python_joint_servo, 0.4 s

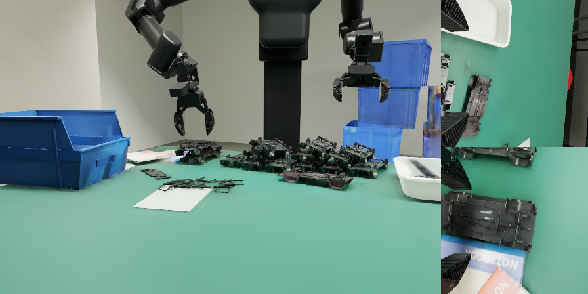R joints 29 -70 18 -119 -116 39 -51, 103 -309 92, -16 8 -98, -15 -99 -6, 88. L joints 57 12 3 -143 8 26 -3, 267 213 218, 80 -16 -58, -18 -98 2, 105. Camera 1393 -61 268, -98 -12 -17, -12 99 -1
right.servo_j([0.501, -1.229, 0.322, -2.071, -2.028, 0.689, -0.885])
right.gripper.move(0.088)
left.servo_j([0.999, 0.213, 0.050, -2.504, 0.133, 0.460, -0.045])
left.gripper.move(0.105)

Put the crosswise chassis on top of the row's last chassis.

right.servo_j([0.541, -1.303, 0.370, -2.183, -1.791, 0.793, -0.803])
